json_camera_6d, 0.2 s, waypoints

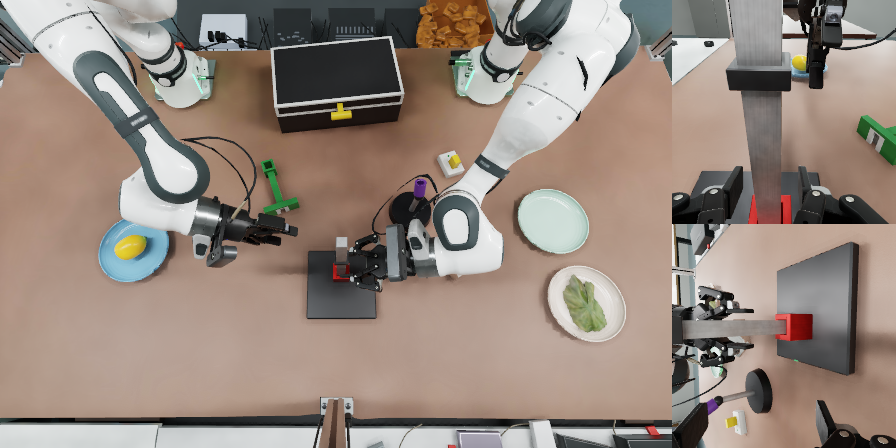R -114 32 799, 83 24 51, -56 28 78, 89. L 21 104 819, -90 14 41, 1 -94 33, 50. Camera 943, -1 -33 -94
{"right": {"position": [-0.114, 0.032, 0.799], "rotation": [-0.043, 0.931, -0.363, -0.556, 0.280, 0.783], "gripper": 0.089}, "left": {"position": [0.021, 0.104, 0.819], "rotation": [-0.432, -0.298, -0.851, 0.005, -0.945, 0.328], "gripper": 0.050}}

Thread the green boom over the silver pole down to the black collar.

{"right": {"position": [-0.114, 0.032, 0.799], "rotation": [-0.044, 0.933, -0.358, -0.556, 0.275, 0.784], "gripper": 0.089}, "left": {"position": [0.021, 0.102, 0.812], "rotation": [-0.436, -0.291, -0.852, -0.007, -0.945, 0.327], "gripper": 0.050}}
